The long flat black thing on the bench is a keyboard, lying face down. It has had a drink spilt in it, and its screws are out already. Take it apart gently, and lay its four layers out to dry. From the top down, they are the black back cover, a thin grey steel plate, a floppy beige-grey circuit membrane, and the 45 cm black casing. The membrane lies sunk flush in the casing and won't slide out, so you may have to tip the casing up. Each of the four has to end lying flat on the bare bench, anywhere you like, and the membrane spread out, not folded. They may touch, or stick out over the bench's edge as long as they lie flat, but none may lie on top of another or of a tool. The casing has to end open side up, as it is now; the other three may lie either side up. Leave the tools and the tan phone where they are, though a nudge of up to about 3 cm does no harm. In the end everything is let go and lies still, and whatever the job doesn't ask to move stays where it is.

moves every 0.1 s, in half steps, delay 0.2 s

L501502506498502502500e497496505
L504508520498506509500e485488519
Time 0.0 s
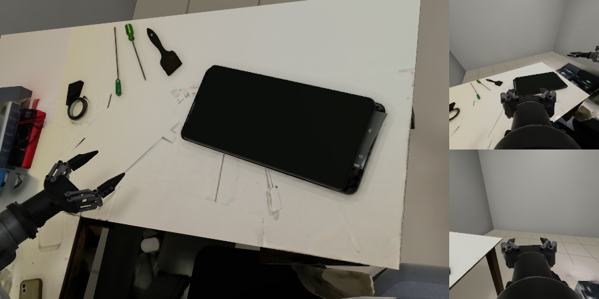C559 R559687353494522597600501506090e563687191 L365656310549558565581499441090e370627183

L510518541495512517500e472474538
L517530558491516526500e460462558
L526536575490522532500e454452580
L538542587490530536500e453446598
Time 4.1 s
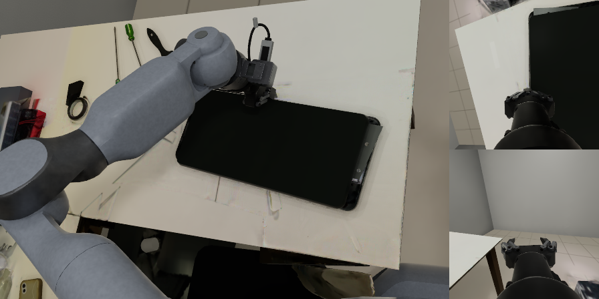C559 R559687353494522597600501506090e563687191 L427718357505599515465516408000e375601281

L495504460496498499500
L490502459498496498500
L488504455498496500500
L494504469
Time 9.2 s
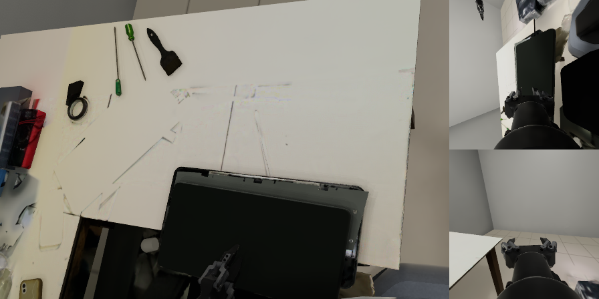C559 R559687353494522597600501506090e563687191 L409701268518560578487580441038e406590148

L482508459514498499500
L488506478508500499500e492500503
L489504484506500499500e485498507
L493502483508502501500
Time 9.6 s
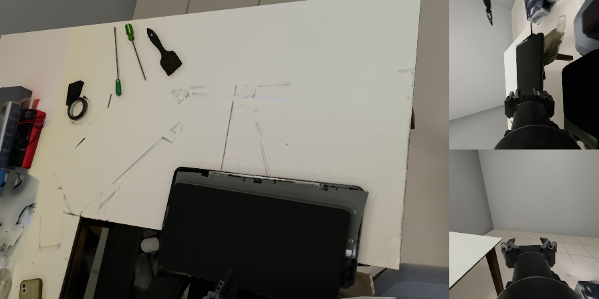C559 R559687353494522597600501506090e563687191 L406702258518549585490587451043e413592145

L490506479506500501500
L489504486506500501500
L494502489e489500504
L494502491504500499500e485498507
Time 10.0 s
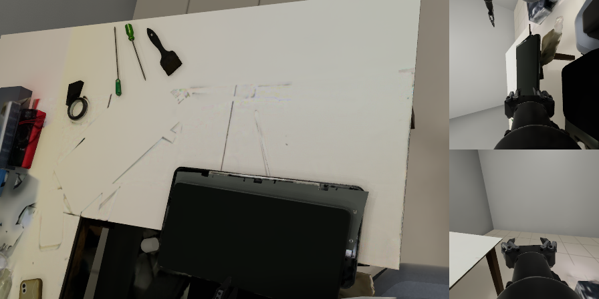C559 R559687353494522597600501506090e563687191 L405703254519546587491589455043e412592145

L494500491
L492502489504500501500
L494500491506500501500
L495500495
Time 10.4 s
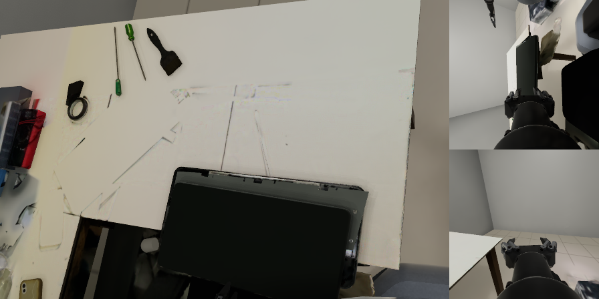C559 R559687353494522597600501506090e563687191 L405703252519544588492590457043e410592146

L496500501e487500504
L496498503e487498506
L496498501
L494498501
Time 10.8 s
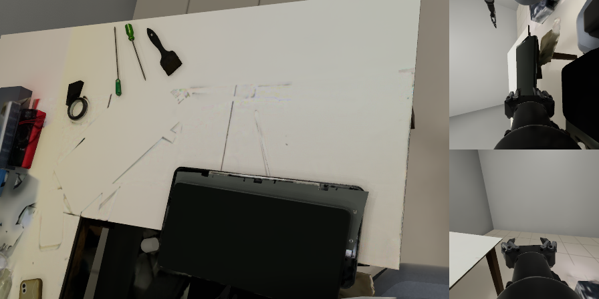C559 R559687353494522597600501506090e563687191 L405704251519542589492591459043e410592146

L496496503
L497496505
L498498502
hold
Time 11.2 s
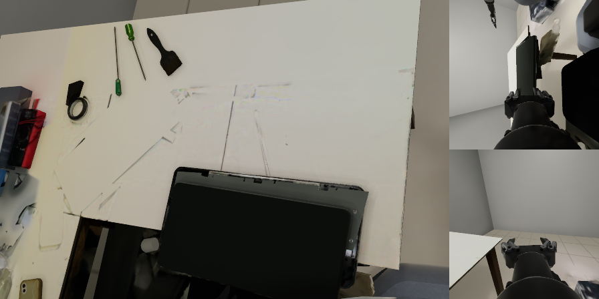C559 R559687353494522597600501506090e563687191 L404704251519542589492591459043e409592146

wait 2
L492516489506504499500
L485532476512506498500
L486552480511502496500
L494558491513498496500
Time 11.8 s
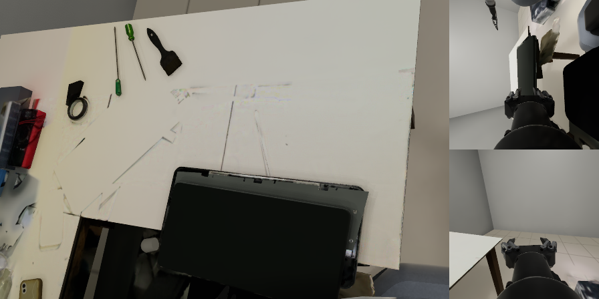C559 R559687353494522597600501506090e563687191 L404705250521538590491592463043e408596146

L505538517509498496500e478556512
L508524535e474530515
L515508548
L518500556
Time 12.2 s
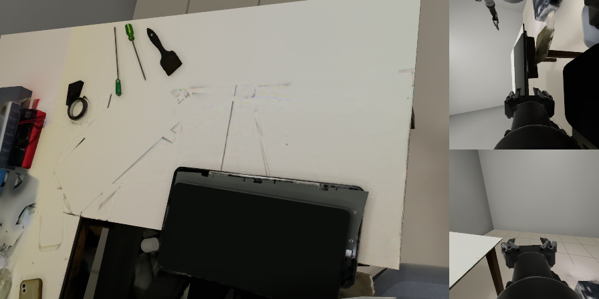C559 R559687353494522597600501506090e563687191 L402713249521531593493595470043e405608147

L513496536502500500460
L506494513502502500460
L500500500500500500468
L500506498498500500479
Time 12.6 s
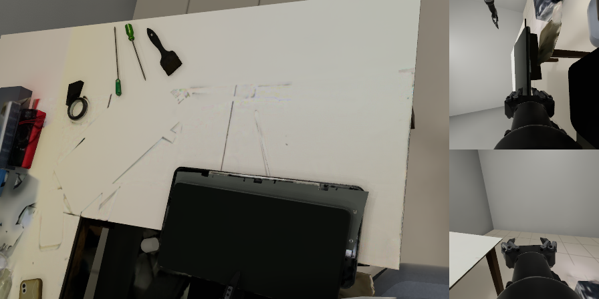C559 R559687353494522597600501506090e563687191 L405714259522531593493595470032e403611149

L501506496498500500479
L499506496498500500479
L500484500
L502462502
L503446506
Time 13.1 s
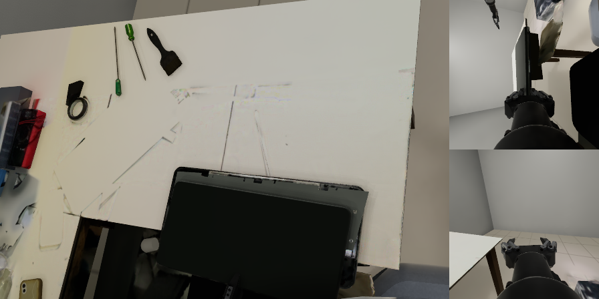C559 R559687353494522597600501506090e563687191 L405713259522529593493596471021e403611149

L504440511502500500480
L505440515502500500482e496450503
L505442517502500500484e498452502
L506444521502500500486
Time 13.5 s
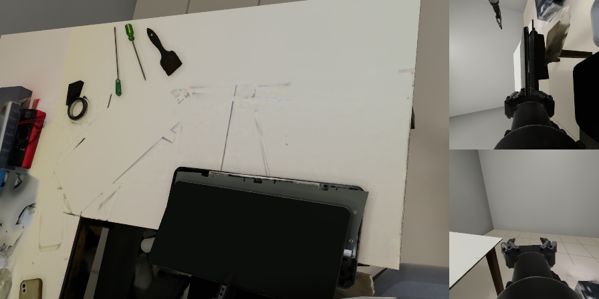C559 R559687353494522597600501506090e563687191 L405703260522531593493595470016e403602148

L507444525502500500487
L506458519504502499488
L504478511504502499488
L501490506
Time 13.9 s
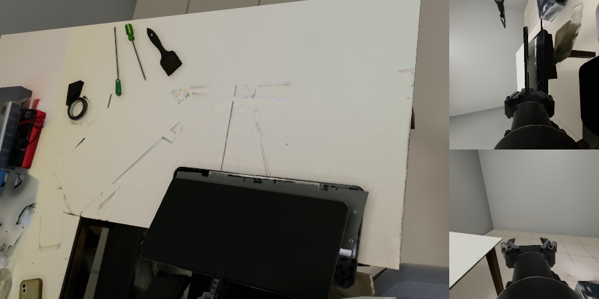C559 R559687353494522597600501506090e563687191 L406695263521532592493595469012e403594149

L503490506
L503490506
L503490506
L501492504
L500494502
L500496502
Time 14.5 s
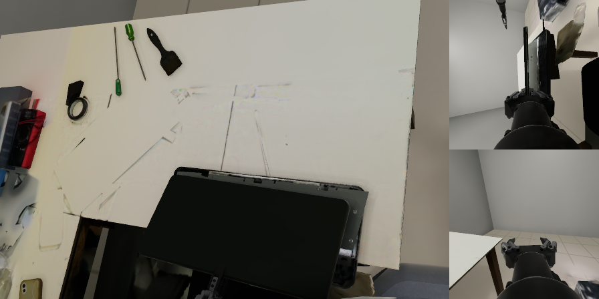C559 R559687353494522597600501506090e563687191 L406693264522531593493595470012e403593149

hold
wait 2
L474500515500496500490
L451500529500492500490
L439502534500490500490
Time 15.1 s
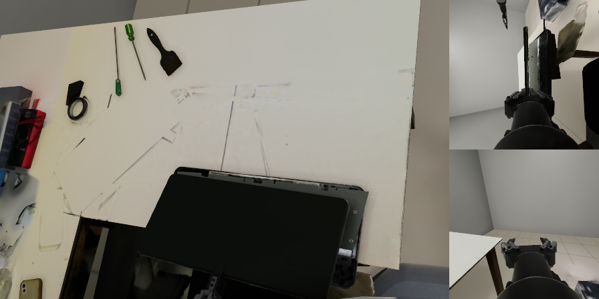C559 R559687353494522597600501506090e563687191 L405693265521530593493595470012e403594149

L439504532500490500490e500530498
L439504534500490502490e500532498
L435500534500490502490
L437502534498490502490
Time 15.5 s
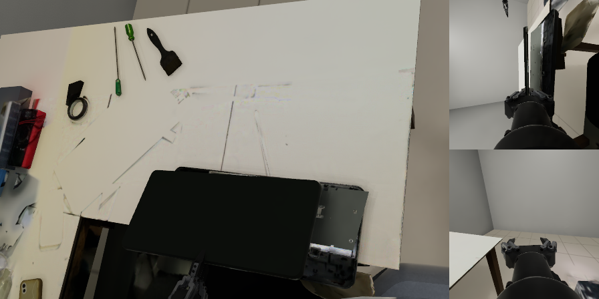C559 R559687353494522597600501506090e563687191 L394693271515530594496595470012e401598150

L437504532500490502490
L437502534500490502490
L435504532498490500490
L437502534500490502490
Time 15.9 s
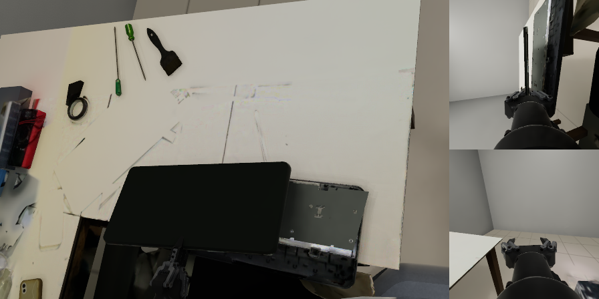C559 R559687353494522597600501506090e563687191 L383693278509530595498595470012e398602151

L437502534500490502490
L435502534500490500490
L435502532500490502490
L435504532500490502490
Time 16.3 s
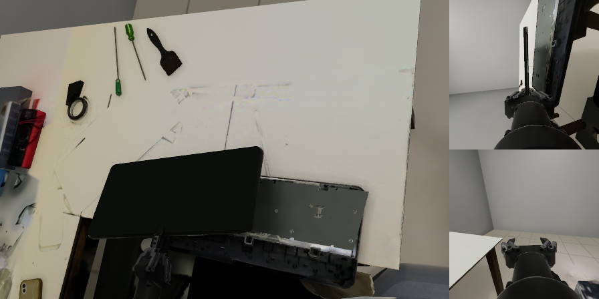C559 R559687353494522597600501506090e563687191 L369693286501530595501595470012e393607154

L435502532500490502490
L435502534498490502490
L435502532498490500490
L435500534500490500490
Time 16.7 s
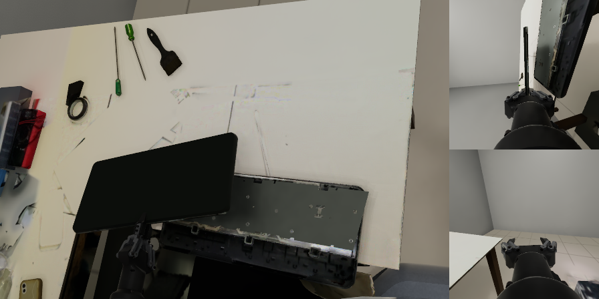C559 R559687353494522597600501506090e563687191 L356693292494530595502595470012e389612158

L433502533500490502490
L433502533500490502490
L433502533500488502490
L433502533500488502490
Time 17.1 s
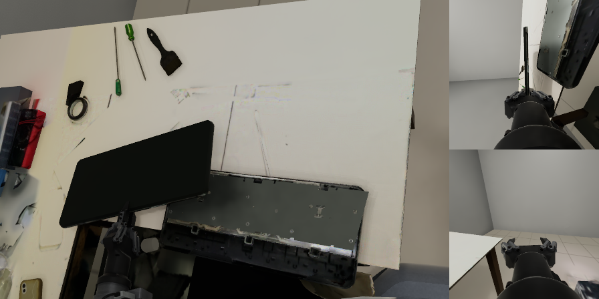C559 R559687353494522597600501506090e563687191 L344693300488530595505595470012e384616163

L435500532500490500490
L433500533498490500490
L433500533498488502490
L433500533500488502490
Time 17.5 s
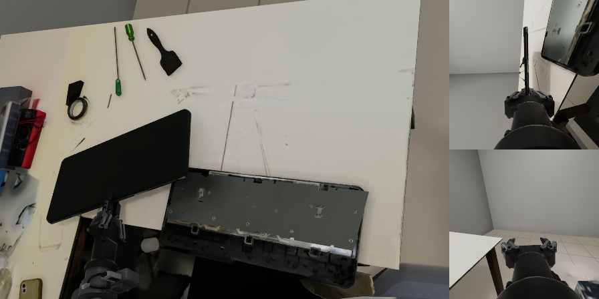C559 R559687353494522597600501506090e563687191 L333694306482530594507595471012e380620168

L435502532500490500490
L434506530500490500490
L434504530500490500490
L434506530498488500490
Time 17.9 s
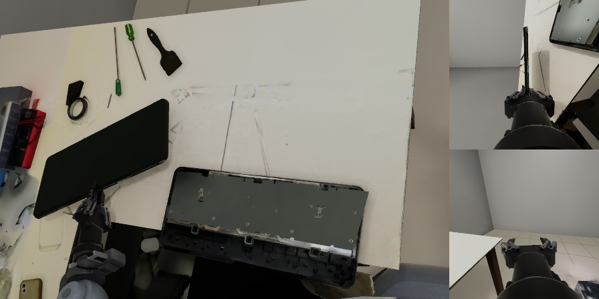C559 R559687353494522597600501506090e563687191 L318693314474530592509595471012e374624176

L434506530498488502490
L448516526500492500490
L457528518500494500490
L473544507
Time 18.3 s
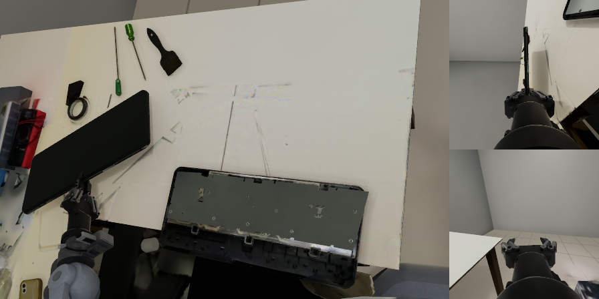C559 R559687353494522597600501506090e563687191 L307694320468530590510595472012e371627183

L484554503
L493558497491498498504
L495552495485498495500
L499538496474498491514
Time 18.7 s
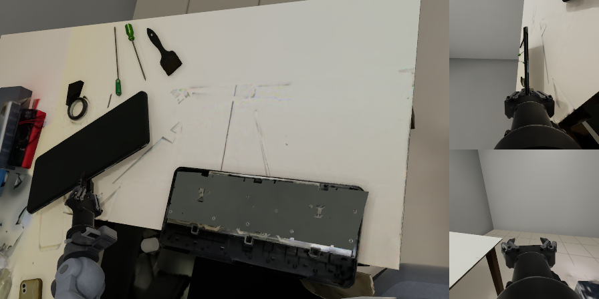C559 R559687353494522597600501506090e563687191 L302702323466531589512595472013e368631190

L501544486461500487509
L502528489463502486517
L499516496465500488513
L502516489466500490520
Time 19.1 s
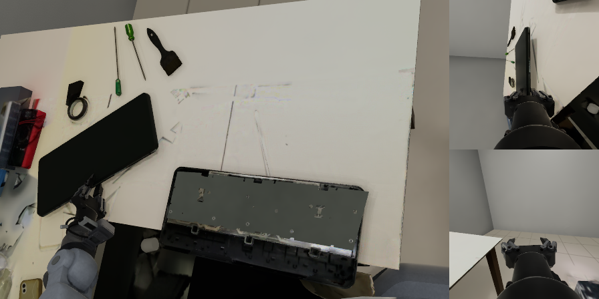C559 R559687353494522597600501506090e563687191 L302711321469551580519586453025e365627193

L503514485468500490514
L508510468474500491508
L510504457478500492500
L508504466487500494500e499480492
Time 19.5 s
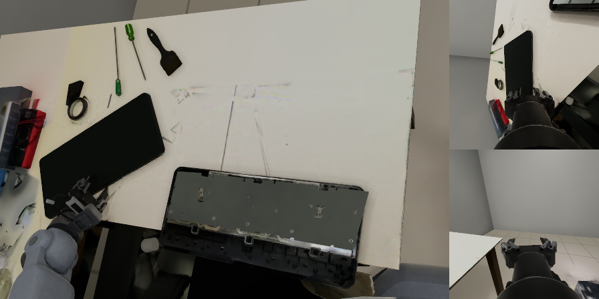C559 R559687353494522597600501506090e563687191 L304714319474571566526571434046e362619198

L507482484500502500500
L510466488507504503500
L512460486509504504500
L514460485507504505500
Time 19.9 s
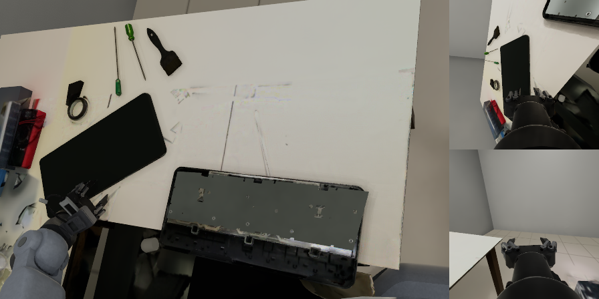C559 R559687353494522597600501506090e563687191 L306712314477575562527566430047e362616195

L511476492
L503494495
L499504496
L497504494
